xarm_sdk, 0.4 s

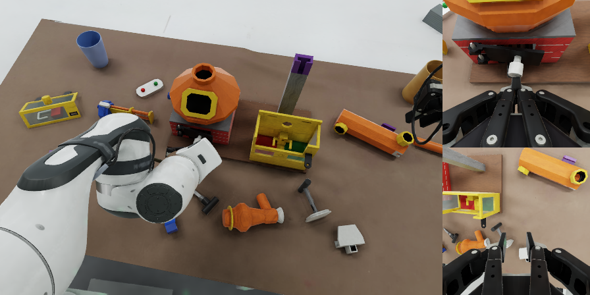R 510 -322 301, 8 25 -96, 2 -97 -25, 31. L 471 132 65, 66 3 -75, -1 -100 -5, 2. Camera 140 4 763, 45 8 -89, 19 -98 1
right.set_servo_cartesian([510.0, -322.2, 300.5, -165.4, -4.5, 0.1])
right.set_gripper_position(299)
left.set_servo_cartesian([471.2, 132.4, 65.2, -176.1, -41.1, -3.1])
left.set_gripper_position(20)

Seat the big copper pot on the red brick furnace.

right.set_gripper_position(302)
left.set_servo_cartesian([482.4, 127.9, 65.5, -176.6, -40.9, -2.9])
left.set_gripper_position(22)
